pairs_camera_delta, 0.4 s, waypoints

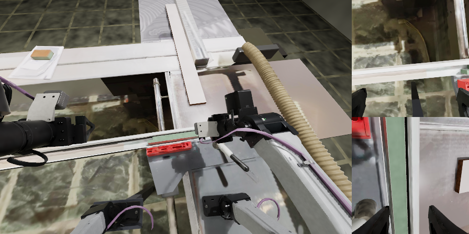R 145 49 507, -24 12 96, -13 -99 9, 38. L -298 32 353, -5 -3 100, 100 -5 5, 90. Camera 637, 3 -42 -90

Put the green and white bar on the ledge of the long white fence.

R: position x=+10 y=+16 z=-14 rotation rx=-4.2 ry=+1.3 rz=-1.1 grip=-1
